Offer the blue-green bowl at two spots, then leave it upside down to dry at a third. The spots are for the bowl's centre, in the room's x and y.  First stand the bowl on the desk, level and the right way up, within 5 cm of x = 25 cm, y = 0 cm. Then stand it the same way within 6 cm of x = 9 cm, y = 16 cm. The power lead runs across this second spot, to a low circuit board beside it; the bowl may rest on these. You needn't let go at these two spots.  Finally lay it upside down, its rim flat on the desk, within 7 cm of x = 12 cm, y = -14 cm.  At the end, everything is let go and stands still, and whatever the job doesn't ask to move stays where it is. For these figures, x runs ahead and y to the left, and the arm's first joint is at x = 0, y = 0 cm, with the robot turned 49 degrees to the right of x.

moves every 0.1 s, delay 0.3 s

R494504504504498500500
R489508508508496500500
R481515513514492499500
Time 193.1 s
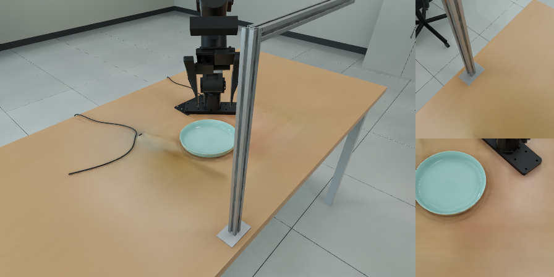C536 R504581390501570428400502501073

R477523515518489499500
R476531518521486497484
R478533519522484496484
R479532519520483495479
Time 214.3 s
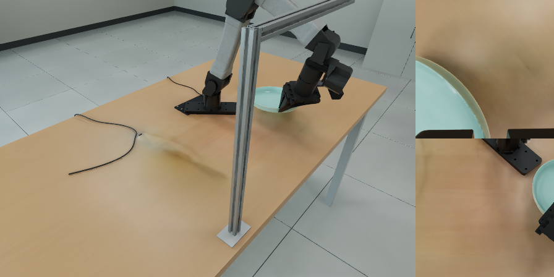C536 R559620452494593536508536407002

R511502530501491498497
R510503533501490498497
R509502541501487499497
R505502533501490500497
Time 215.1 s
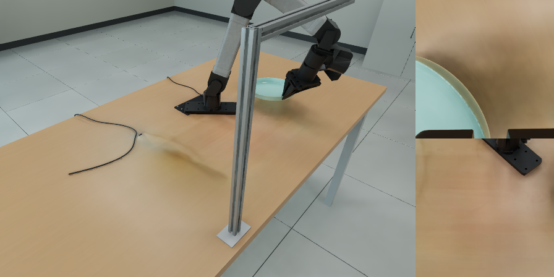C536 R565620473485593532534536413002

R496505532501490500497
R493507534501489500497
R490509541501487501497
R488508532501490502497
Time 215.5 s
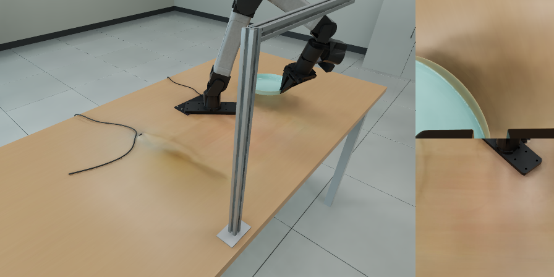C536 R565621485481594529546535419002

R485513528501492503497
R483517526501492503497
R481518526501491503497
R481517524501492504497
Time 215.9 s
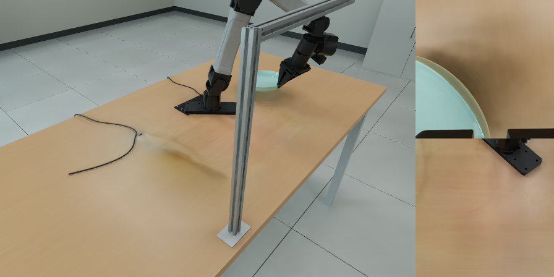C536 R565621496479594526558534426002

R484515517500495504497
R487517510500497504497
R487520505500499505497
R487521502500499506497
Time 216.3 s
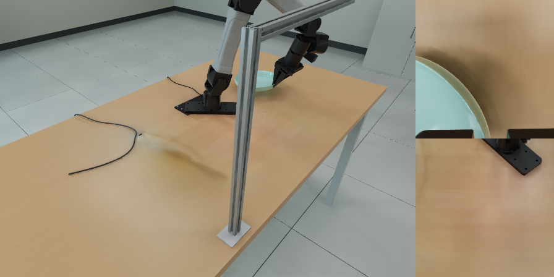C536 R562624505478594524566533432002

R487521501500499506497
R487521502500499506497
R486522502499499507497
R486523502499499507497
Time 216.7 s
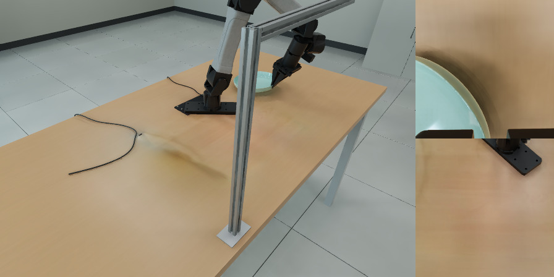C536 R562627506479595524568532434002

R486521501499499507497
R486518500499499507497
R487516499499499507497
R487515499499499507497
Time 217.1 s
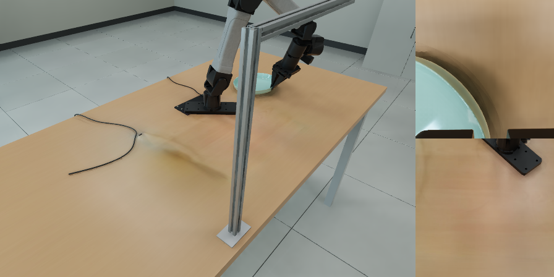C536 R562629507479595524568532434002

R487515499499499506497
R488514499500499506497
R489512499499499505497
R494507499499499503497
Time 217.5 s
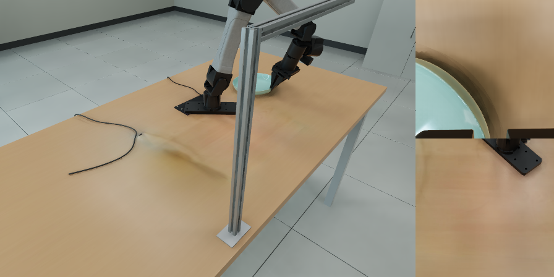C536 R561630508478595524568533434002

R498504499
R499503499
R499503499
R499503499
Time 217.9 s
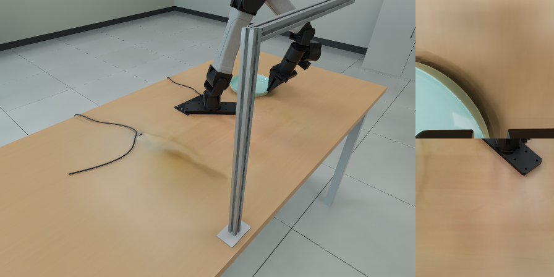C536 R559632508474593524567536434002

R499502498
R499502498
R499502498
R497490500
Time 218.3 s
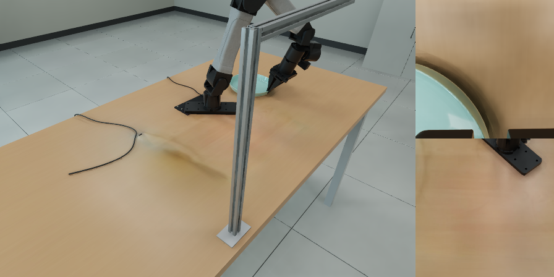C536 R559633508474593524567536434002

R496478503500498501497
R487468515500491500497
R485460527501484496497
R485465535504480492497
R485471535505480491497
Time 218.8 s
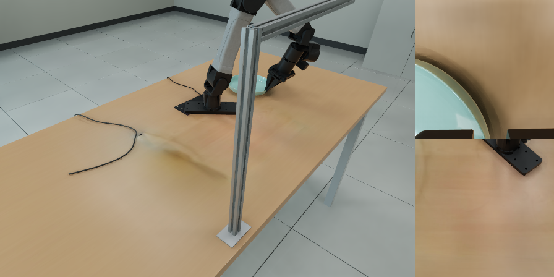C536 R555631508468592522566538435002

R490478525505486492497
R486482522504485494497
R480483522505483494497
R483484518504486495497
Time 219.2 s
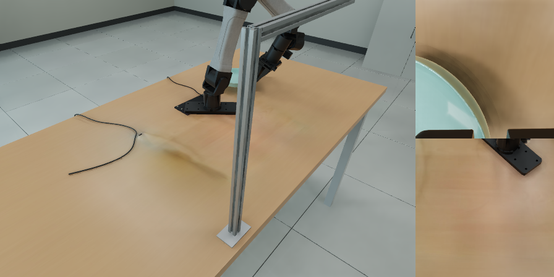C536 R545626517463592514578538451002

R478485516504485496497
R473487515504483497497
R477487511504486497497
R474487510504484497497
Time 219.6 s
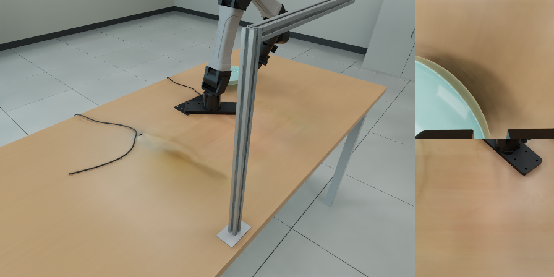C536 R538625524463592508586538467002

R471487510504483497497
R477488508504486497497
R474489507505485497497
R471490506505483497497
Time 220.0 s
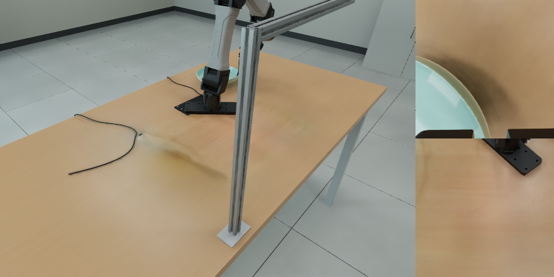C536 R528624527462592501591538483002

R478489506505486497497
R481496505505487498497
R485501503505489498497
R483503502505489498497
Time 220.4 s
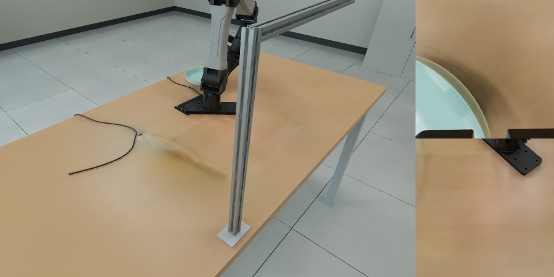C536 R516624529462592492592538501002

R485501502505490498497
R493502503505494499497
R499502503505497499497
R501502503504499499497
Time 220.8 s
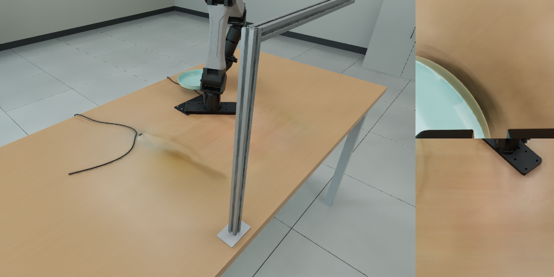C536 R509628529463592488591538513002

R501501502503499499497
R500502502503499499497
R500503502
R500504502
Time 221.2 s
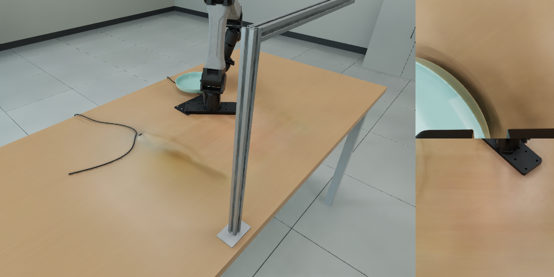C536 R508631529464593489591537517002

R501503502
hold
hold
hold
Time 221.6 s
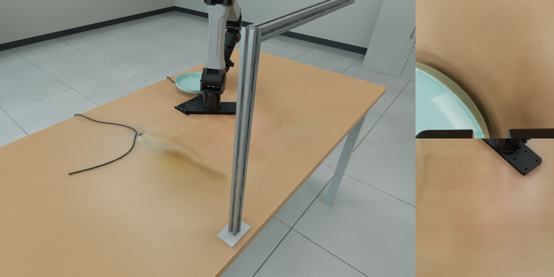C536 R507633529464593490591537518003

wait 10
R503487501501500498497
R505474501
R516459502503504491497
R528448507506508484497
R536447509508512479497
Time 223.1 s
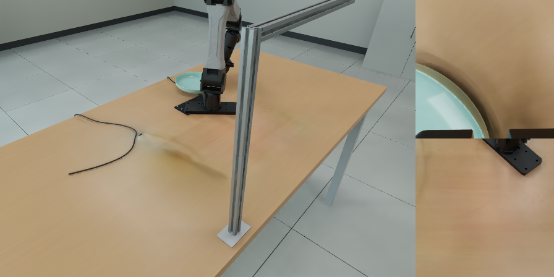C536 R507632528464593489591537518003

R540451506507515478497
R540458499504516477497
R540461495502517477497
R540462492502517476497
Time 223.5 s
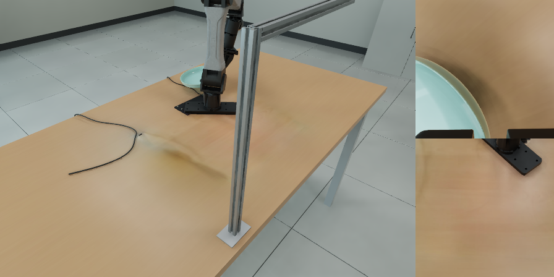C536 R515620528478597494596523515002

R541462490502517475497
R540462488502517475497
R540462485501517475497
R539462482500517475497
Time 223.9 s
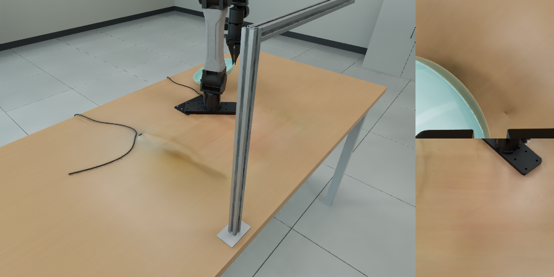C536 R526611527499600496600501502002

R538463480499517475497
R537464478499517475497
R536464476499517475497
R534464473498517475497
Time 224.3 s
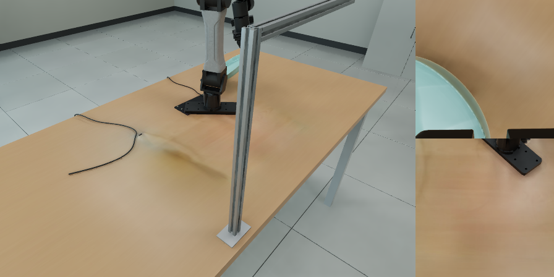C536 R538603522522597492597477490002

R533465471497517474497
R531466469496516474497
R529468466495516475497
R527470463494516475497
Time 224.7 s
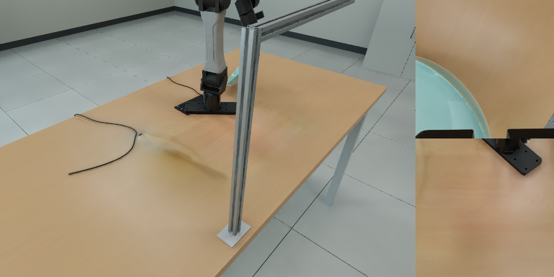C536 R548597514542589482587455479002

R524474461493516476497
R521477458491516477497
R519479457490516477497
R516480456489515477497
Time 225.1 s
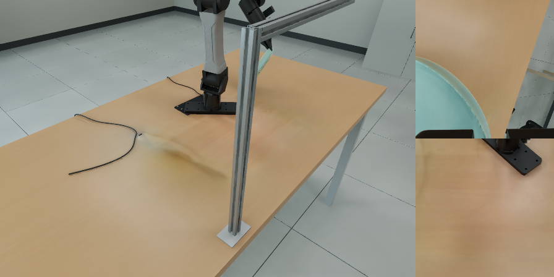C536 R558590505558575469570434472002

R514480455488515478497
R511481454487514478497
R509483454486514479497
R505485453484514480497
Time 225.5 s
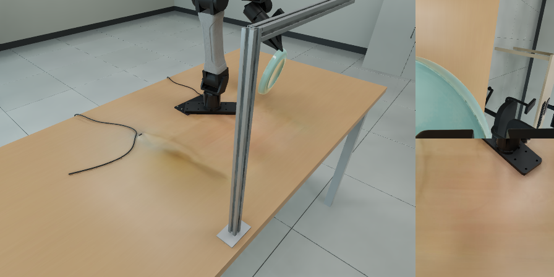C536 R565587493566558452550418471002

R503486454483513483497
R500485466486509488497
R497486470486508492497
R497489474488507493497
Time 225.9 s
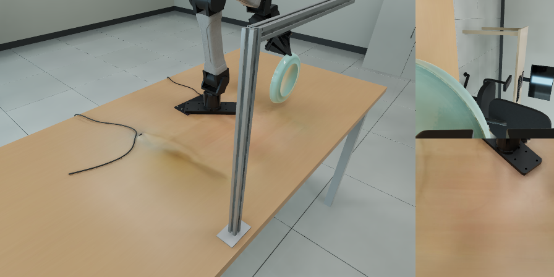C536 R569587480568537437527407475002

R495492476489506496497
R494493479489505499497
R494494482490505499497
R494495484490505501497
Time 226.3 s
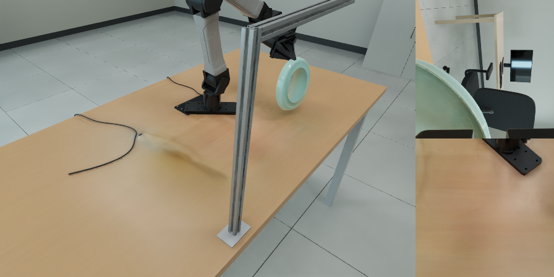C536 R570587472566522428512402482002

R494497487492504502497
R495498490494503502497
R496499491495502501497
R496500492496502501497
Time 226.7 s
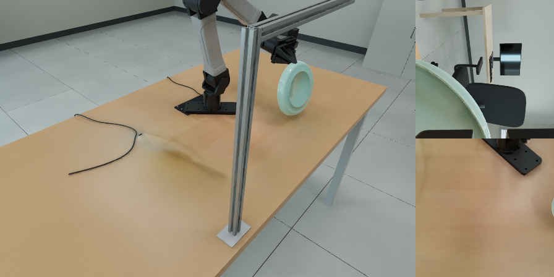C536 R570588468564514425508401488002

R495499492495502503497
R496497493496502502497
R497496495498502501497
R497495495498502502497
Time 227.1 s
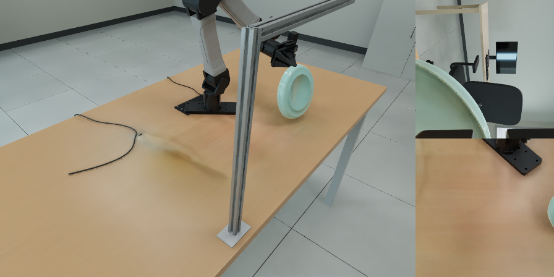C536 R570590467564511424507401491002

R497495496
R499495497
R499494497
R500494498501501497497
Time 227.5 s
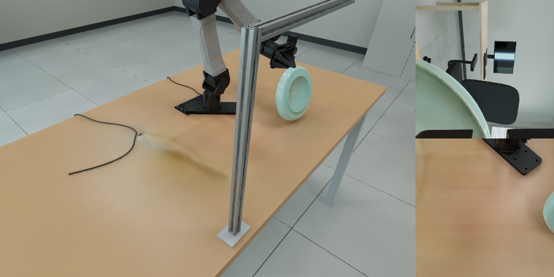C536 R569591466563511423510401494002

R501494499501501497497
R500496500
hold
R501498501
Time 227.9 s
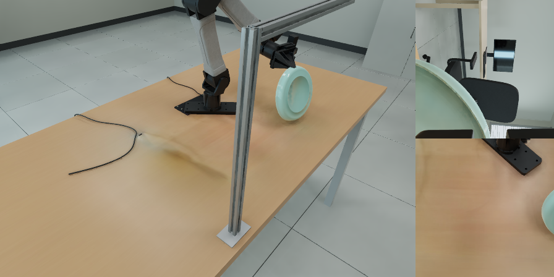C536 R569590465562510423508401493002

R502498501
R502499501
R502499501
hold
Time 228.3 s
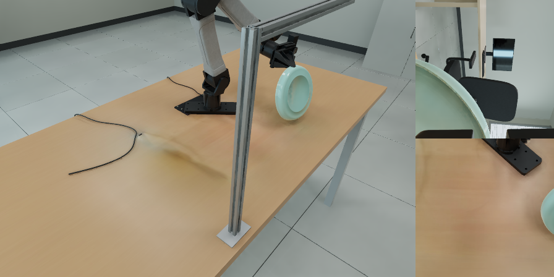C536 R568590465562510422509401494002

hold
hold
hold
hold
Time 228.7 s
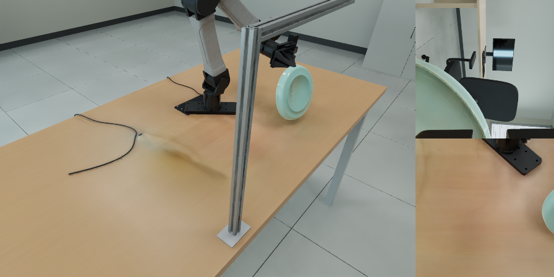C536 R569590465562510422508401493002

hold
R500504500
R500508501
R499511501
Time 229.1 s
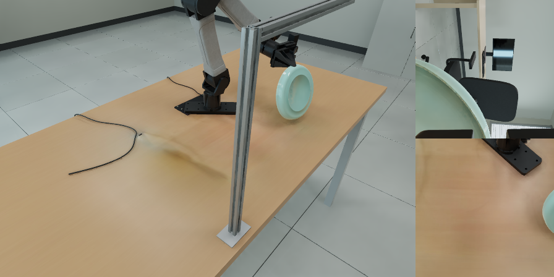C536 R569590465562510422508401494002

R498514501
R496514502
R495513502
R495511503
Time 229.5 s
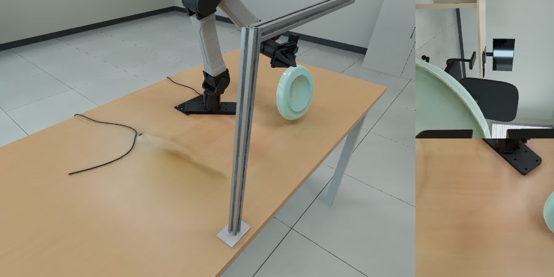C536 R569590465562510422507400493002

R497507505
R498505507502499497497
R498505507503499497497
R498506507504499497514
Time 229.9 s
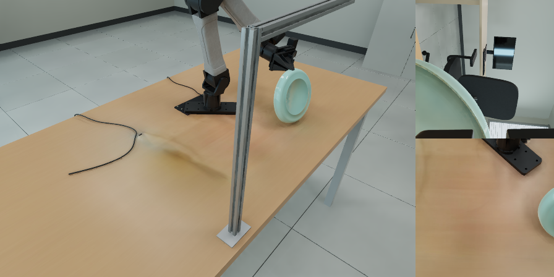C536 R568593465561510421511401495002

R498506508506499496507
R497507509508500497511
R497510510511500498500
R497516513516500497508
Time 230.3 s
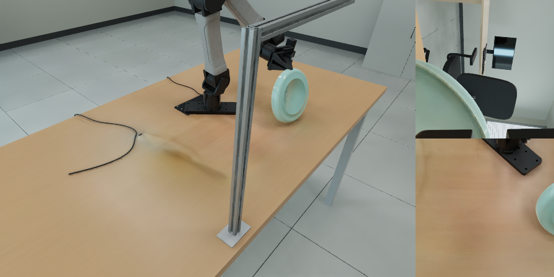C536 R567592466560511421514401497009

R495520514518500500500
R492525515520500505509
R489528516522501508508
R487533517523501512511
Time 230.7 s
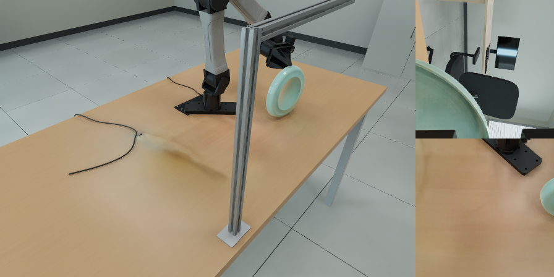C536 R565591468560515421516402493016

R486536518524502514508
R483541519525502517514
R482543520525501518509
R480545520523501518514
